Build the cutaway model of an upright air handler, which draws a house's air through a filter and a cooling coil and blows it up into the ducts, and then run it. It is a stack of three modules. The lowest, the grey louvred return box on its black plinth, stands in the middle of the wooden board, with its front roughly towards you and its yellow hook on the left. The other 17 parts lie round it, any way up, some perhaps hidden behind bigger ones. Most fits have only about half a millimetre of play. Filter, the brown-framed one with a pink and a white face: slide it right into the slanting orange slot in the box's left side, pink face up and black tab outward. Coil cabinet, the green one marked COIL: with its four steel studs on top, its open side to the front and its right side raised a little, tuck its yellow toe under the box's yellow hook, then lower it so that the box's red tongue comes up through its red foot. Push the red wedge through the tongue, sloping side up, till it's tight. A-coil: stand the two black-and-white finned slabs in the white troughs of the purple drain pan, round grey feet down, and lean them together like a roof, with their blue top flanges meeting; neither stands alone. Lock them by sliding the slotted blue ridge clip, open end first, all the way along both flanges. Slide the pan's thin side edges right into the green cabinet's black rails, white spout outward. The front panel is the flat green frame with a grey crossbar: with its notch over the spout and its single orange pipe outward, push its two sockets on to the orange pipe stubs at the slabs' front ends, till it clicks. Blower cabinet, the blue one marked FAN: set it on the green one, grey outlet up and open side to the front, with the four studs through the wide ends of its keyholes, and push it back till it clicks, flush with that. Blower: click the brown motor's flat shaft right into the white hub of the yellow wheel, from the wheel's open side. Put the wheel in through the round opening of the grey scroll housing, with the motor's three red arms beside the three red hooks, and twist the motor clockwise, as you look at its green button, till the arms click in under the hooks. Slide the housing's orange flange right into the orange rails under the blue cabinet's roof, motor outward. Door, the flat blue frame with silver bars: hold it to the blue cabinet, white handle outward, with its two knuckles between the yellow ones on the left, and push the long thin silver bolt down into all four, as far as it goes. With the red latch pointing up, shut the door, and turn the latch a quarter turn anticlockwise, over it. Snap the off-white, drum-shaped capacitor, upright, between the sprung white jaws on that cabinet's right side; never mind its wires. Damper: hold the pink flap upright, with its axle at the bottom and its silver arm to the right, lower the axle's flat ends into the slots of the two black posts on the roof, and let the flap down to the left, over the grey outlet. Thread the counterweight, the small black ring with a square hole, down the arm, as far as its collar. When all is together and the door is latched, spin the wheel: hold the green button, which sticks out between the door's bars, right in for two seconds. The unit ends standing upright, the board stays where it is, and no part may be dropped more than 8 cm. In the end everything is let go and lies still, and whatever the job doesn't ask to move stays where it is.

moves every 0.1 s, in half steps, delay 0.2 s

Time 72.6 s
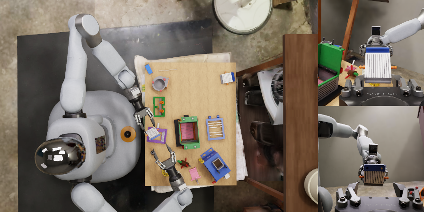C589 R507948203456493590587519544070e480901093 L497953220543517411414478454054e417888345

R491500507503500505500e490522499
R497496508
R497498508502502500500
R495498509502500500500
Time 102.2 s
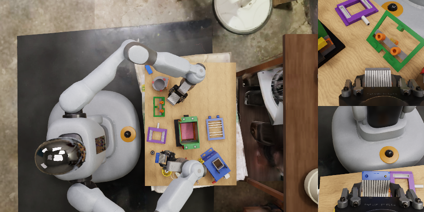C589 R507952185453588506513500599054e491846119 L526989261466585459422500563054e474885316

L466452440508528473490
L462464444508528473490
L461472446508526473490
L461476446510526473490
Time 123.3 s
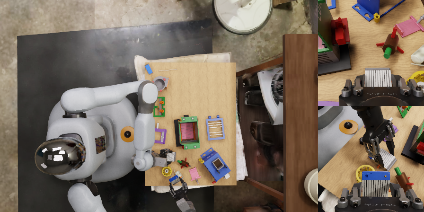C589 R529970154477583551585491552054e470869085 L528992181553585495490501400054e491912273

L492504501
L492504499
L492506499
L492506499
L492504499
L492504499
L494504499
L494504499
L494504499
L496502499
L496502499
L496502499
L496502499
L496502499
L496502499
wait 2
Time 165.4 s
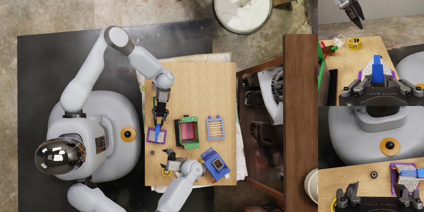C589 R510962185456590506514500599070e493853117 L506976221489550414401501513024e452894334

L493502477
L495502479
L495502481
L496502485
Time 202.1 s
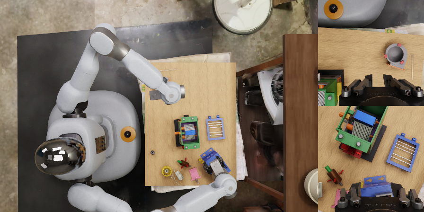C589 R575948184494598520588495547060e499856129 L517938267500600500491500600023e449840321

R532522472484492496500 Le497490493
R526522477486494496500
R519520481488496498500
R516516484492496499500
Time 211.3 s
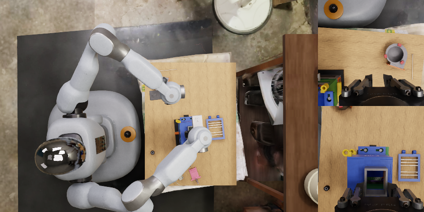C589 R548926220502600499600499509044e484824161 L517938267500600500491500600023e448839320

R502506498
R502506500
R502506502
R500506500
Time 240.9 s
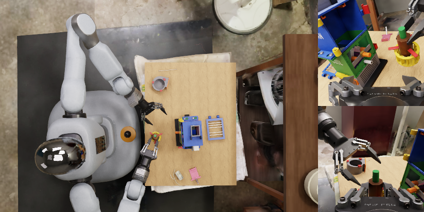C589 R503955215533539586594488469028e453885074 L511964234565548441425531442098e413890345

R484466554501486494490 L489512531494486501500
R486464555501486494490 L490510529494486499500
R483464564499484496490 L490508539490482499500
R481454576499480494490e563504540 L485514548490478501500
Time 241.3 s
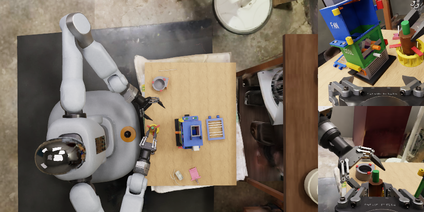C589 R499951226525541588597486479028e463885079 L510965241573543447433529432098e407888345

R488464553501488494490e539508526 L489512533494486501500
R488466553501488496490 L488512529492488501500
R481468564498484498490 L490510541490482497500
R479456576499480494490 L486518553490478499500
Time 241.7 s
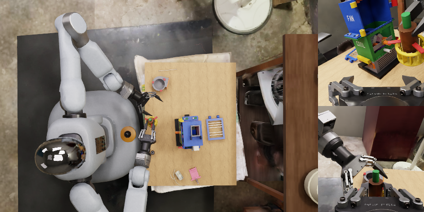C589 R496946237517544588598484489028e473885085 L508966249579539453442525422098e403887345

R489464551501486494490 L489516533494486501500
R488464553501486496490e537504538 L491518533494486501500
R485466564498484498490e547504551 L490518541490482499500
R479456578501480496490 L485526548490478501500
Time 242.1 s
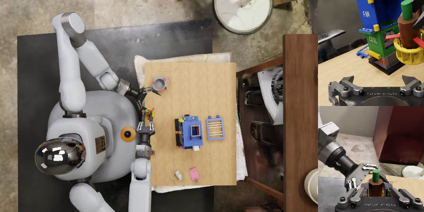C589 R493943247508547588598483500028e483884094 L507967257585535461453521414098e401886345

R486468553501488496490 L489520533496486501500
R488468553501488494490 L490522529494488499500
R483468564499484496490 L490524543490480497500
R479460574499480496490 L485536548490478501500
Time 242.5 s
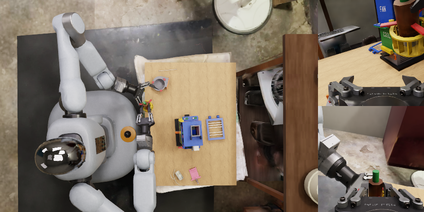C589 R489939258500549587598482510028e491883104 L505970265590531470464516408098e401887345

R491476549501486496490e528502546 L485540550488478500500
R502492527503494496490e511514520 L486542555488478498500
R502502512 L485542546490480501500e510528499
R497496510 L487538532494486501500e506528499
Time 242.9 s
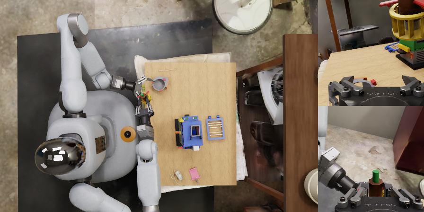C589 R487936268492552585596481520028e498881114 L504975275595527483480508402098e405890345

R495492509 L493530523494488499500
R495490509 L495528518496492499500
R495490507 L496522514498494500500
R495490507 L496518514498494500500
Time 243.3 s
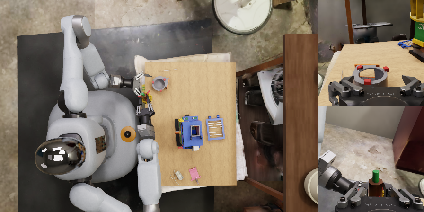C589 R487937268492552585596481520028e498883115 L502981282596526492490503401098e408895345

R495490507 L495516507
R495488507 L495516507498498500500
R495488507 L495514507498496500500
R495490507 L495514507
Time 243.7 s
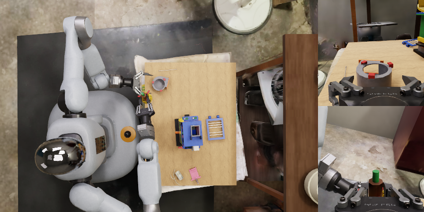C589 R487937268492552585596481521028e498883115 L502984284597525494494502400098e409897344

R495490507 L495514505498498500500e492512499
R495488507 L495512505e490512499
R495488507 L498506502
R495490507
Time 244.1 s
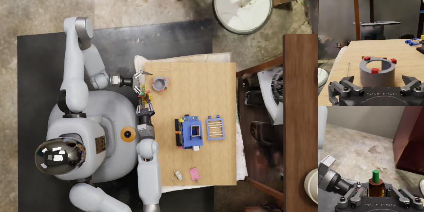C589 R487937268492552585596481521028e498883115 L501986286597525496496501400098e409899344

R495490507
R495488507
R495488507
R495490507
R495490507
R495490507
R495488507
R495488507
R497492504
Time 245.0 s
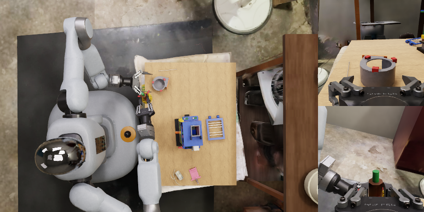C589 R487937268492552585596481521028e498883115 L501987286597525496496501400098e409900344

R497492504
R497492504
R497492504
R497492504
R497494504
R497494504
R498496502
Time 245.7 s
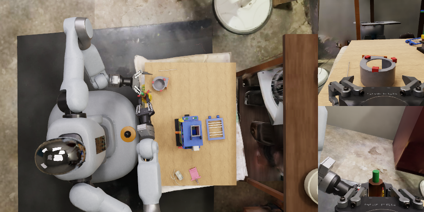C589 R487937269492551586596480521028e498883115 L501987286597525496496501400098e409900344

R498496502
R498496502
R500496502
R500496502
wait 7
L518504499
L533506499
L536504499
L528504500
L518502501
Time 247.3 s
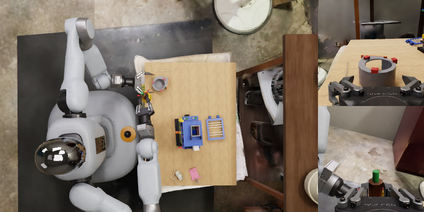C589 R487936269492551586596480521028e498883115 L505988286597525496496500400098e410901344

L516502502
L514504502e492508499
L514502500e490510499
L512504504
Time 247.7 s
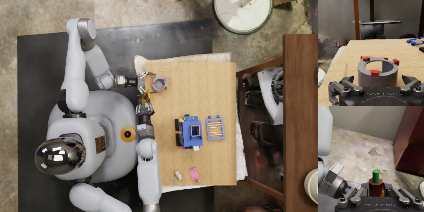C589 R487936269492551586596480521028e498883115 L509988285597525496496500400098e412902343

L512504502
L512504502
L510502499
L506502501500498500460
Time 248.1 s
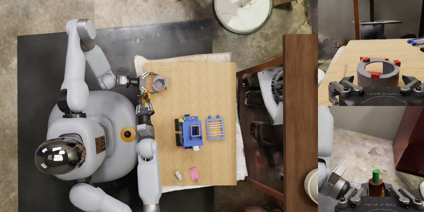C589 R487936269492551586596480521028e498883115 L511989285597525496496500400098e411904343

L504500503500498502460
L502500502500500502460
L500500502500500500460
L499500504502500500460
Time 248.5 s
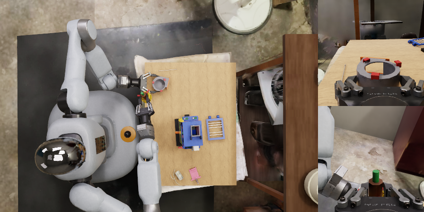C589 R487936269492551586596480521028e498883115 L512989285597525496496500400083e412905343

L499502504502500500460
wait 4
L498468500
L496438497
L481418467490508488490
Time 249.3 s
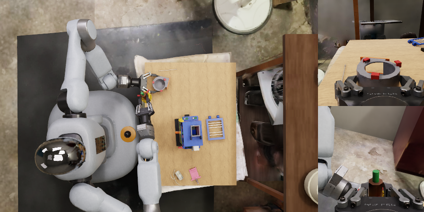C589 R487936269492551586596480521028e498883115 L512989285597525496496501400083e411904343

L467414437483518477490
L450432426481520477490
L448438426481520479490
L452436426485516482490
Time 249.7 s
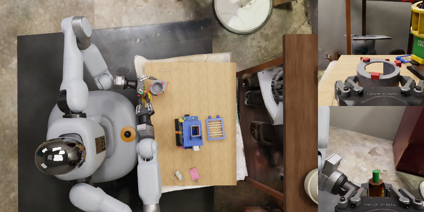C589 R487936269492551586596480521028e498883115 L507973277598514487487495401083e406898344

L468450457486514484490e374534476
L462448454481516481490e329550453
L465448479486510484490e337530454
L467444507494504487490e358500461
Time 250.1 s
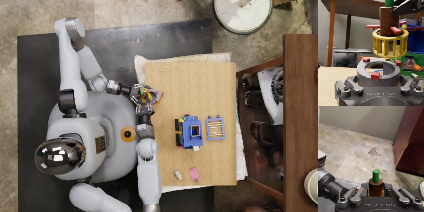C589 R487936269492551586596480521028e498883115 L501963263597502475475487404083e396902342

L474460525499500494490e397482473
L484478524e442480485
L494494513
L500496500
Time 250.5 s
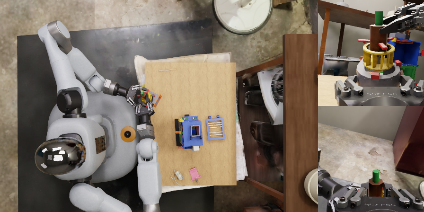C589 R487936269492551586596480521028e498883115 L496956262596495471471484406083e379905338

hold
L502496498
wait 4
R502502500500500502490
R502502502497502504490
R504510501
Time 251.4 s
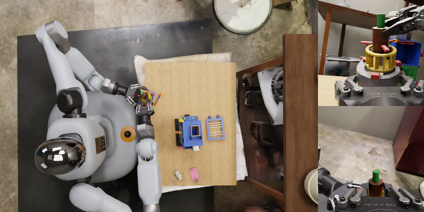C589 R487936269492551586596480521028e498883115 L496956263596495471471484406083e377904337

R505516497
R507524493
R507528491
R507522491
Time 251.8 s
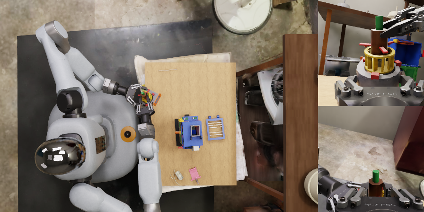C589 R487937269492551586596481520028e499883116 L496956263596495471471484406083e377904337

R505522491
R505526491
R505528491
R506530489 L498496498
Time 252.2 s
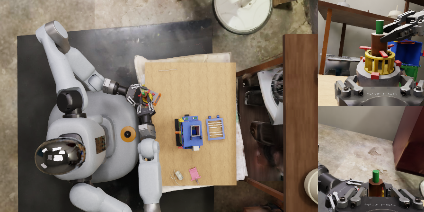C589 R488939269492550586596481521028e498885115 L496956263596496472471484406083e377904337

R505522491
R503516492
R503512494
R501508496
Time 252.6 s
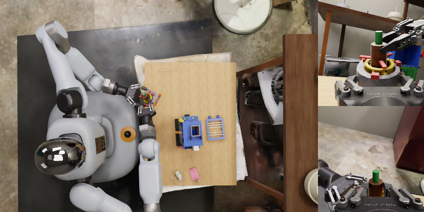C589 R489943268492551586596481520028e498886115 L496956262596495471471484406083e377904337

R501506496
R501506496
R501506496
R501506496
R500504498
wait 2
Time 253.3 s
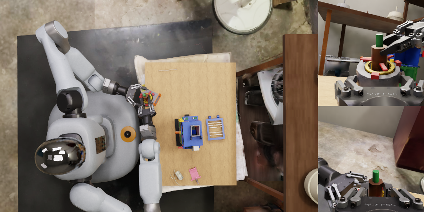C589 R489944268492551585596482520028e498886115 L496956263596495471471484406083e377904337

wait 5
R500500498
R503504496
R503510496
R502510498
R503510496
R505510497
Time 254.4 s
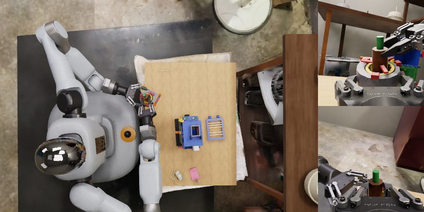C589 R489945267492552585596482520028e498886114 L496956263596495471471484406083e377904337

R505512497
R502506498
hold
hold
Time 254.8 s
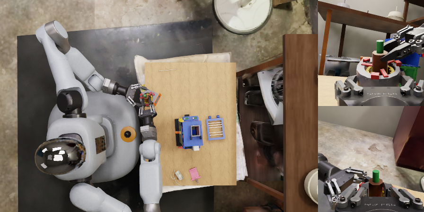C589 R490947267492551585596481520028e498887114 L496956263596495471471484406083e377904337

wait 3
R500502500503510496490
R502502500505520495490
R498504498507524495490
R498504498507526495490
R498504498505526495490
